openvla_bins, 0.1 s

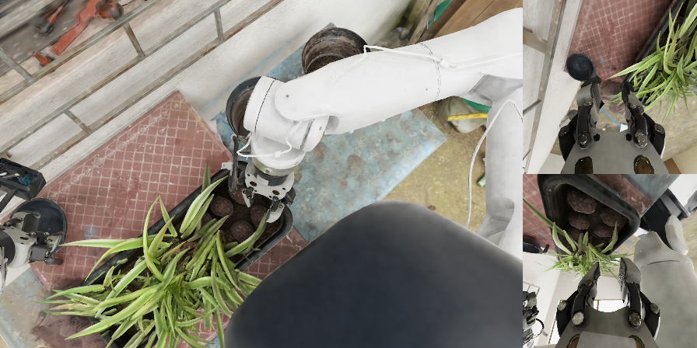R 0 57 797, -14 55 82, 93 35 -8, 34. L -360 99 739, 12 -6 99, 94 33 -9, 34. Camera 1040, 0 -23 -97

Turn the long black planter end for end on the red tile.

129 126 127 127 127 126 72 125 129 127 129 127 126 73
